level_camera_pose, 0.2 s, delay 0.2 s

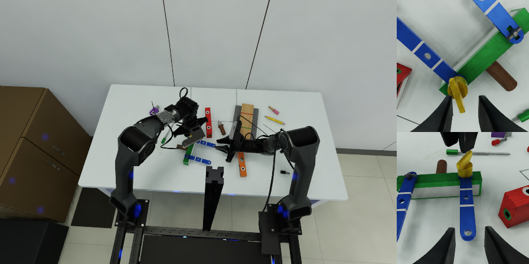R 85 954 475, -84 46 28, 32 1 95, 28. L -40 916 505, 0 100 0, -88 0 -48, 24. Camera 1016, -1 87 49, 100 1 0
R521738369416546528532501595028 L490729376500600500412500452024

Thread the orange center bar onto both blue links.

R528736365427557537546500589048 L474725371495599509412500453025
